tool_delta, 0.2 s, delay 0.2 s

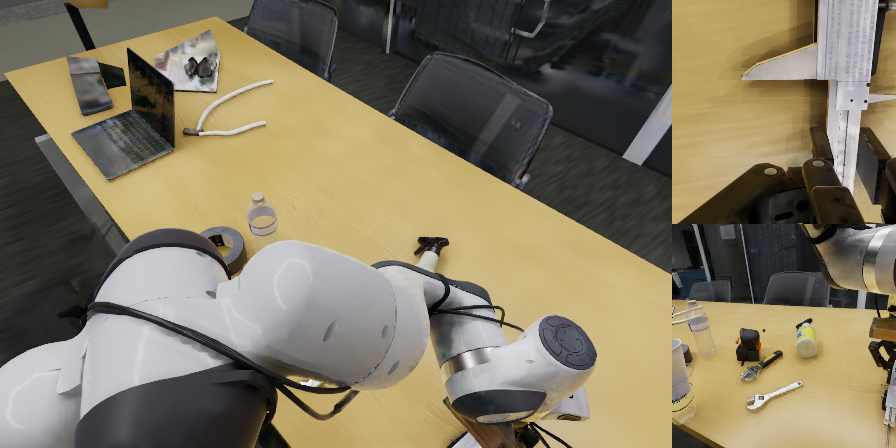R 277 788 217, 0 100 0, -57 0 82, 16. Camera 805, 0 75 67, 100 0 0

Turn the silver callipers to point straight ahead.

R499500501500501501484
